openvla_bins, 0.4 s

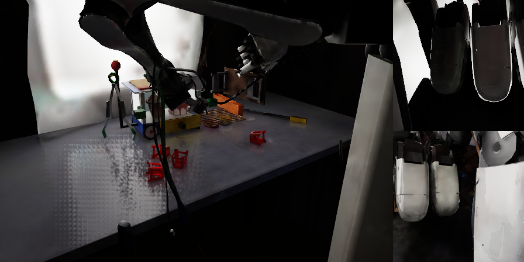R 131 -157 909, -32 83 45, 72 -9 68, 3, tips 41 84 64, 42 55 69, 27 74 5, 41 73 -7, 56 69 -19. L 16 -134 946, 77 -43 46, -61 -30 74, 0, tips 35 -86 69, 35 -59 71, 19 -74 13, 33 -75 -3, 47 -74 -14. Camera 412, 0 -92 -38

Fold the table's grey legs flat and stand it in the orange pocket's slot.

128 128 128 128 128 128 0 128 128 128 128 128 128 128 128 128 128 128 128 128 128 128 153 127 128 128 128 129 0 128 128 128 128 128 128 128 128 128 128 128 128 128 128 128
